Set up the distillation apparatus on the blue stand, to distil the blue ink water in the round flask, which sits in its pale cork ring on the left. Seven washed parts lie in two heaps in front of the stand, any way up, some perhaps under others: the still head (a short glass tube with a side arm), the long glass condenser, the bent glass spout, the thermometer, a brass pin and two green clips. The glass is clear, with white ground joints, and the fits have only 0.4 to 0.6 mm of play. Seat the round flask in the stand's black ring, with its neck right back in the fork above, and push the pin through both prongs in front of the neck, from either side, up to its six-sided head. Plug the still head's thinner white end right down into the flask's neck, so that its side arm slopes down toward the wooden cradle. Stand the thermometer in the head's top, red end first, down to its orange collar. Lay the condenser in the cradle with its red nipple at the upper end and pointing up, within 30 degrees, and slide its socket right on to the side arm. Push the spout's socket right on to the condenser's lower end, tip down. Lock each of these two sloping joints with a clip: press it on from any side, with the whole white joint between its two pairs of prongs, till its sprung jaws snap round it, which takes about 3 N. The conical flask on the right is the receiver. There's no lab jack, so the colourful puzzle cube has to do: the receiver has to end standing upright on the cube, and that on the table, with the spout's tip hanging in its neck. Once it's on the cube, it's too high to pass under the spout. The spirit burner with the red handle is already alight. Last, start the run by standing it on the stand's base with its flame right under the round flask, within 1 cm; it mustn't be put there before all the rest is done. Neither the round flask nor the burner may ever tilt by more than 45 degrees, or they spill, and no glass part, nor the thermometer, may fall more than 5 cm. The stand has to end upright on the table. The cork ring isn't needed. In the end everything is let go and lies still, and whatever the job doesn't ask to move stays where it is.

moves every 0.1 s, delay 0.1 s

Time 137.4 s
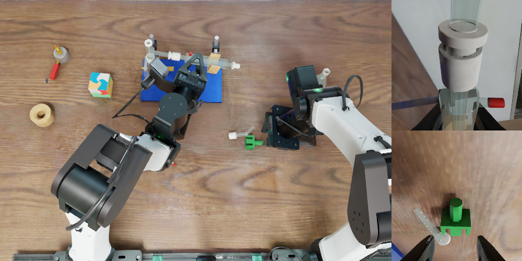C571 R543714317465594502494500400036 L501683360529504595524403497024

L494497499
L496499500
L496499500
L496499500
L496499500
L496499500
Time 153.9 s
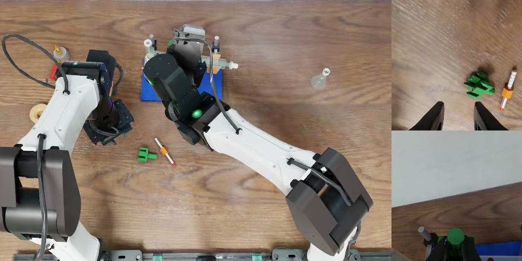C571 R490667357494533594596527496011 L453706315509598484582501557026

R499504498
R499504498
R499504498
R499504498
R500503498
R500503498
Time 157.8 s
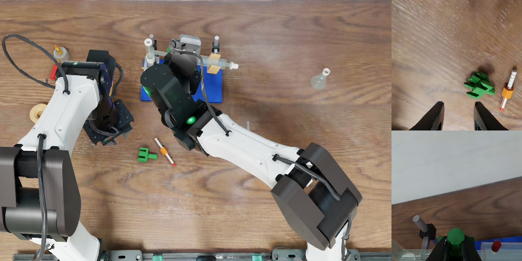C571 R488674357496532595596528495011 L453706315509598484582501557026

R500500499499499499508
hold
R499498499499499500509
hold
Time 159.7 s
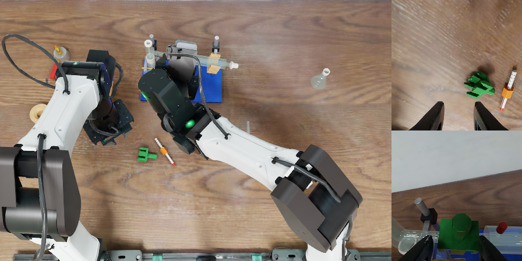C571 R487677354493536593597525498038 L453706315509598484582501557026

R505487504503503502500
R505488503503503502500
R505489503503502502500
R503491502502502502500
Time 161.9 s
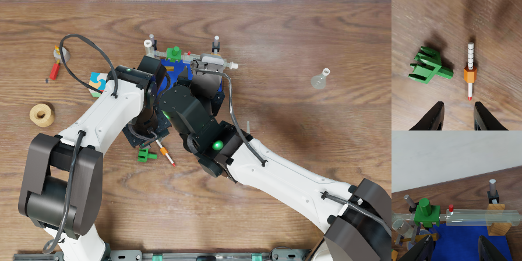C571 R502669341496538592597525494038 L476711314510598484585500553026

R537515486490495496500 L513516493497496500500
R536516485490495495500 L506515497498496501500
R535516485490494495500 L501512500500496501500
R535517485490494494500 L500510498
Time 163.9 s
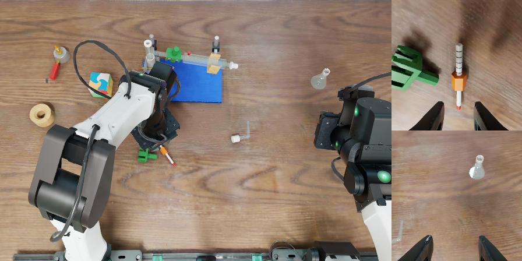C571 R572676318503571571599506489038 L478716314509598483582502557026

R507502497496490498500
R510504495495492498500
R508503497496492499500
R505502499497492499500
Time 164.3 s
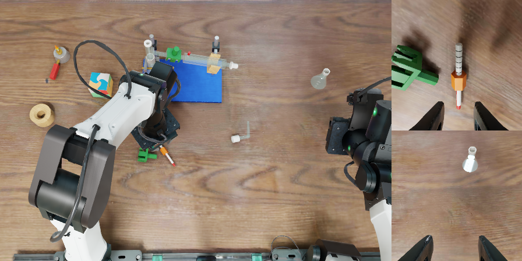C571 R578678315503574567600503493038 L478716314509598483582502557026

R503503501497493500500
R502503501497493500500
R502503501497494500500
R503503501497494500500
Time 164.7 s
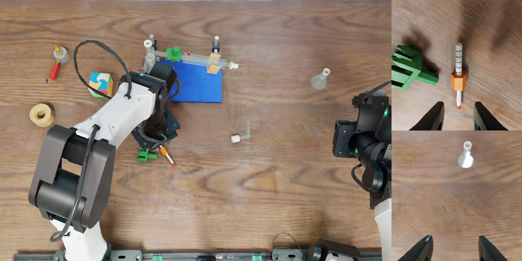C571 R580678314502575566600501495038 L479716314509598483582502557026

R503503501497495501500
R501503502498495501500
R498502503498495502500
R496501504498495502500
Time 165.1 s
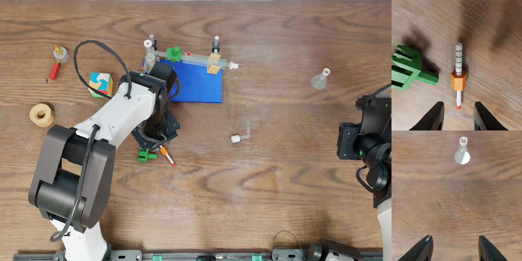C571 R582679313503576565600500496038 L479716314509598483582502557026

R496501504499496502500
R496500504499496502500
R496500504499496502500
R497500503499497502500
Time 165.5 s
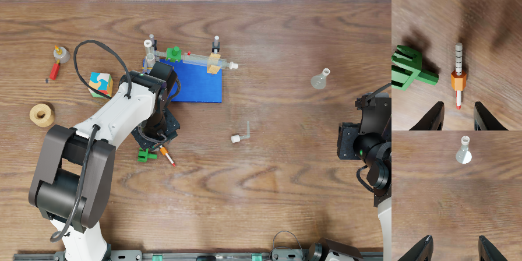C571 R582679314501577564600501497038 L479716314509598483582502557026

R498500502
hold
hold
hold
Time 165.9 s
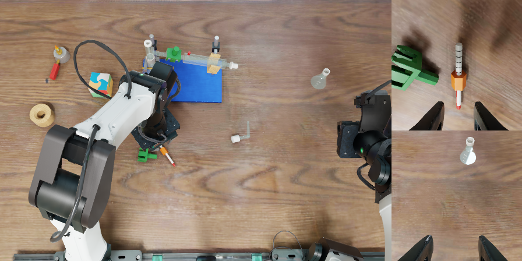C571 R581679314498577564600502500038 L479716314509598483582502557026

hold
hold
L500503500
L501506500
L501506500
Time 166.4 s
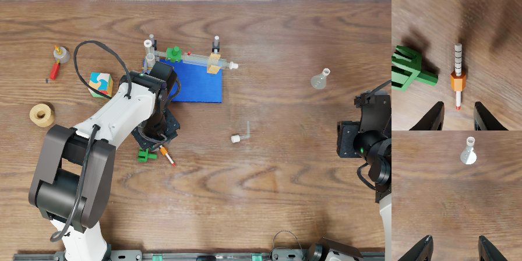C571 R581679314498577564600502500038 L479716314509598484582502557026

L500508499500500501500
L500509499
L499508498
L499509498
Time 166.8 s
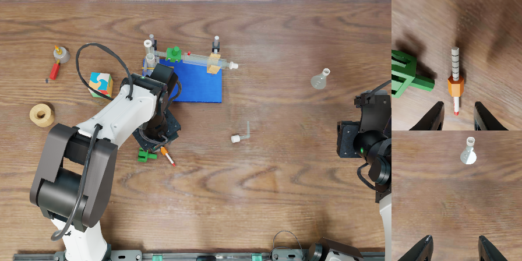C571 R581679314498577564600502500038 L479718314510598484583501556026

L499509499
L499508499
L499508499
L500509499
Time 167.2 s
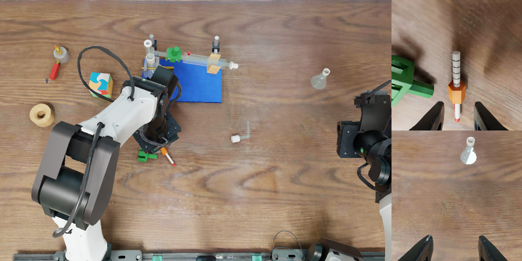C571 R581679314498577564600502500038 L479720314510598484583501556026

L500508499
L500509498
L500509499
L499508498
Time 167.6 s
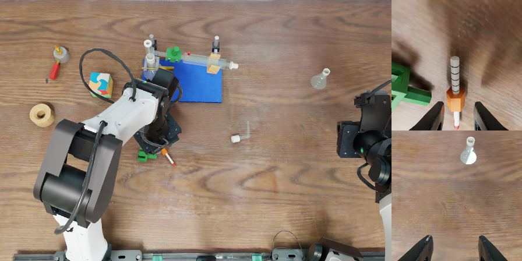C571 R581679314498577564600502500038 L479722314510598484583501556026

L499508498
L499509498
L499508498
L499506498
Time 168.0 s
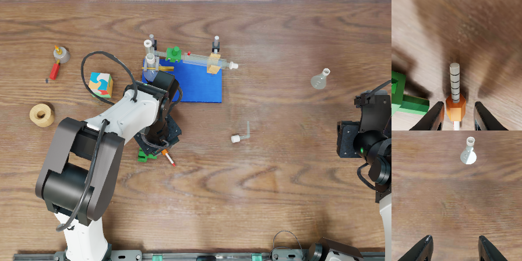C571 R581679314498577564600502500038 L479725314510598484583501556026

L500503499
hold
hold
hold
hold
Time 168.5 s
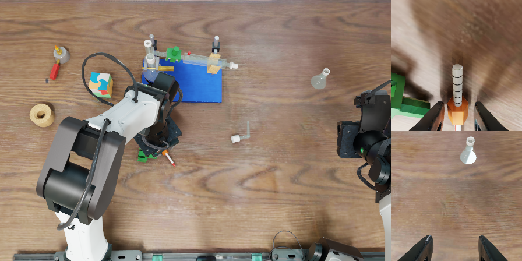C571 R581679314499577564600502500038 L479725313509598484583501556026

hold
hold
hold
L499500500500499500475
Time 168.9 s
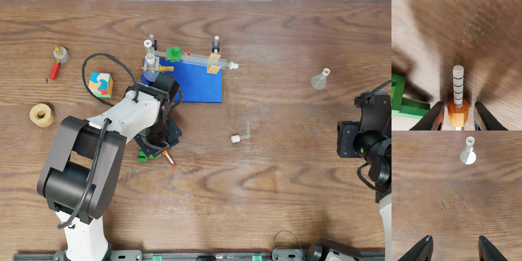C571 R581679314499577564600502500038 L479726313509598484582502557026

L500500500500499500475
L499500500500499500487
L499500500500500500487
L499500500500500500487
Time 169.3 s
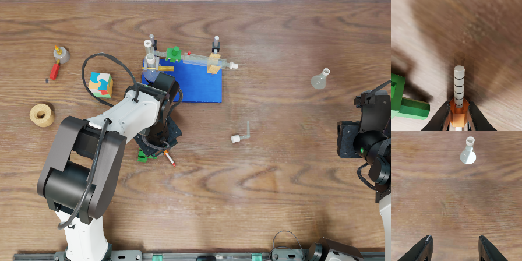C571 R581679314499577564600502500038 L479726313509598484582502557015

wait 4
R497506498499499500500 L502492506503500499490
R494512497498498500500 L504485512505500498490
R481509504501494502500 L504482512505500498490
R468507511504490503500 L504480512505500498490
R458506515505488505500 L505477513506500498490
R468509508502491505500 L505477513506500498490
R468510508502491506500 L505473514507500498490
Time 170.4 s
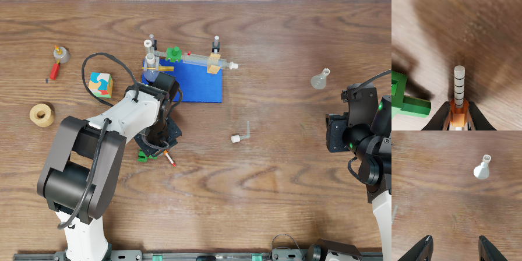C571 R574678319492572569600501509038 L479725313509598483582502557015

R463508512504490506500 L505470514507500498490
R455507515505487507500 L505467513507500498490
R454508514504487508500 L505462515508501498490
R455508513504487508500 L504458515510501499490
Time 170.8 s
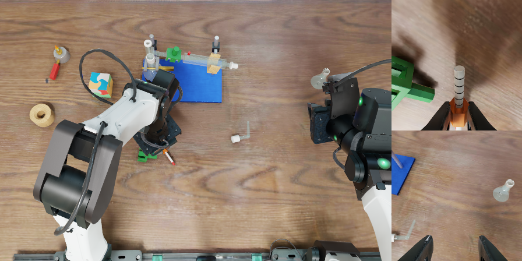C571 R562675327481564574597503522038 L479720313509598483582502557015

R455508512503487508500 L505456517511502499490
R455506512504487507500 L504453518514503500490
R455503513504487507500 L504452519515505501490
R456499513505486507500 L503451519517506503490
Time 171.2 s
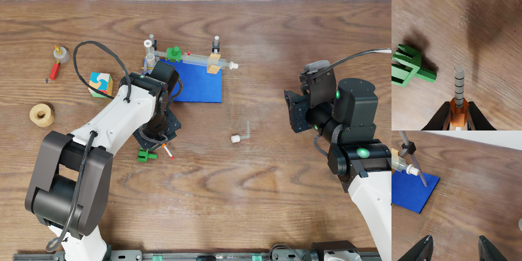C571 R551674333470557576594505534038 L479712315508599489583500556015

R466500508503489506500 L503459518515505502490
R466494510505489506500 L501460517515505503490
R462488515508488506500 L500459517516506503490
R456485518509486506500 L500454519519507504490
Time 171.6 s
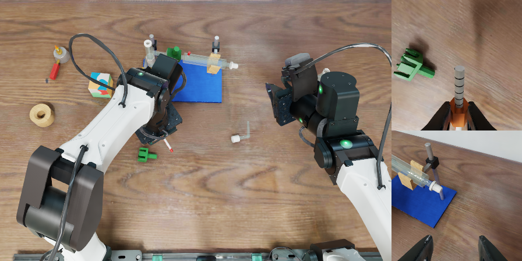C571 R541673338459551576590507544038 L479704318504600499584497554015

R464490512506489505500 L501457518517506503490
R463491511506488505500 L501458519518506503490
R460490513507487506500 L500460520519507504490
R454490515507485506500 L500457521520508505490
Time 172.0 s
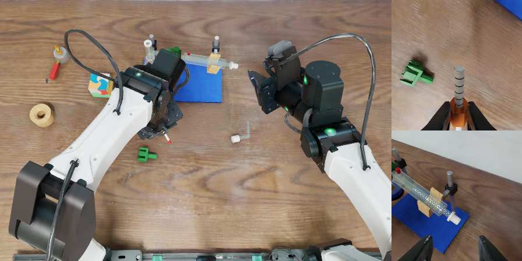C571 R531670345450542576584505553038 L478697321500599511587495549015

R453493514507485506500 L499458521521508506490
R452492514508484506500 L498462519521508507490
R453492513508484505500 L496465517520507507490
R454493515507484505500 L495464516519507508490
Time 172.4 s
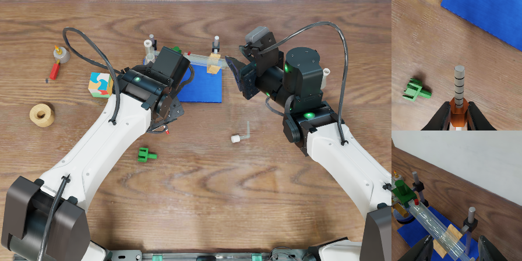C571 R518667352438531572577504564038 L478690326496596528590492542015

R455493517508484505500 L494465514519506509490
R459495516507485504500 L494466513518506509490
R471499506504489502500 L493462515520505510490
R482499498502492501500 L492457518523505511490
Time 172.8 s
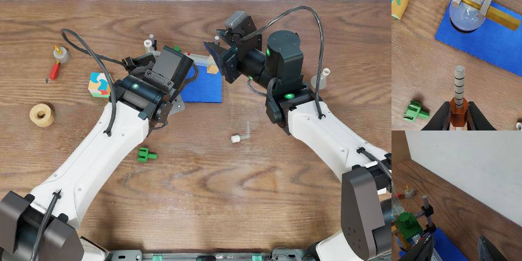C571 R507665360429523566568502573038 L478682332492589545593491536015

R488497494502494501500 L492453520525504513490
R490497495502495501500 L490451519525503514490
R490499495502496501500 L489450519524500515490
R491499495502496500500 L488449518524499516490
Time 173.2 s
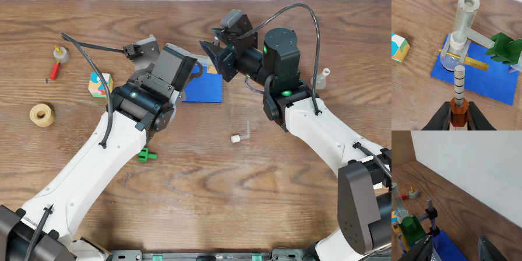C571 R505665360426522564566502575038 L478671339487574566595490530015

R492502496 L489452520523497516490
R495503497 L489455521522496517490
R498502499 L488458520521494516490
L488463517519493516490
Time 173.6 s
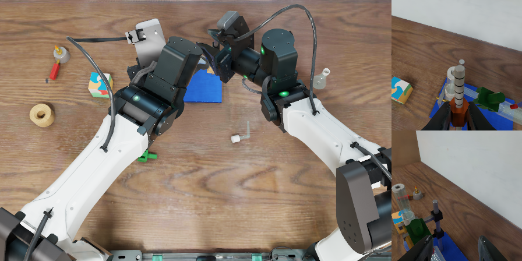C571 R503665359424521562564501577038 L477658348478553582595492531015

L490476510512494514490
L490485509510494514490
L492488511510495512490
L492490510509495512490
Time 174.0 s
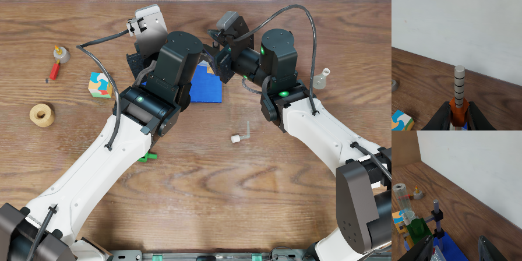C571 R503665359424521562563501577038 L475649354469533589593494535015

L493495505504496511490
L492498505504496510490
L493498506505496508490
L493501506504496508490
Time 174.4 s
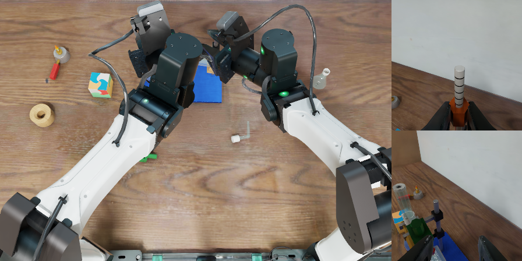C571 R503665359424521562563501577038 L474647358464521591592495538015

L494506503501497507490
L495507501499498506490
L496507500499498505490
L496504501499498503490
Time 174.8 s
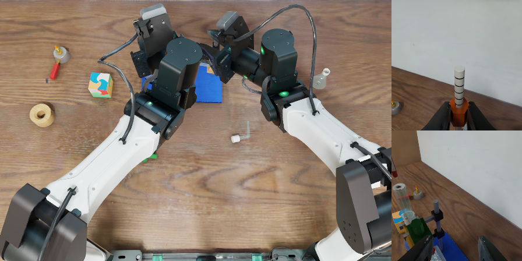C571 R503665359424521562563501577038 L474649358462518591592498539015

L497502501499499503490
L497499500
L497498500
L497498500
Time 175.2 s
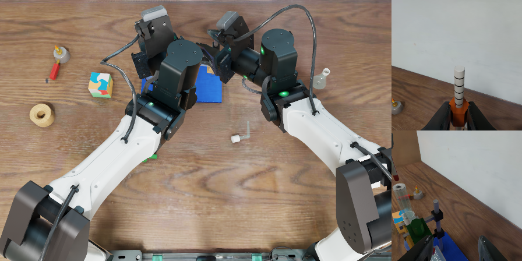C571 R503665359424521562563501577038 L474651358461518590592499540015

L497497500
L497497500
L497497500
L498497500
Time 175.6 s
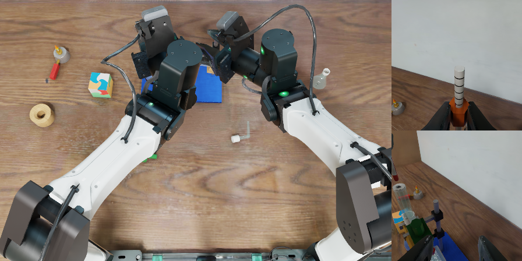C571 R503665359424521562563501577038 L474651358461518590592501540015

L499498500
L499498500
L500498500
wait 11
L500501500
L500503500
L500506500
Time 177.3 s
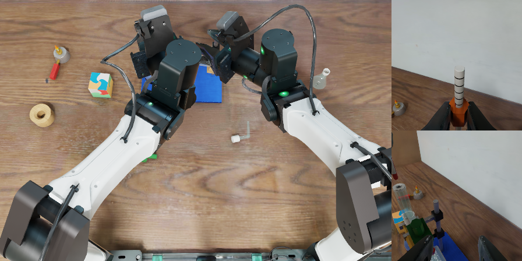C571 R503665359424521562563501577038 L473650359460517590592501540015

L500510500
L500514499
L500516499
L500517500
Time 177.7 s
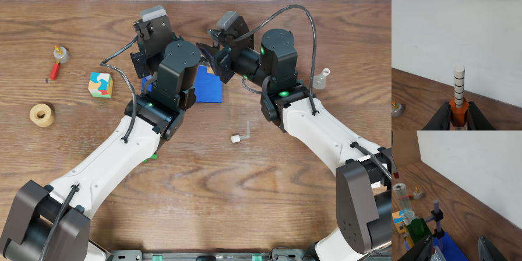C571 R503665359424521562563501577038 L473651359460516590592499540015

L500518500
L500520500
L500522501497500502490
L501521501497500502490
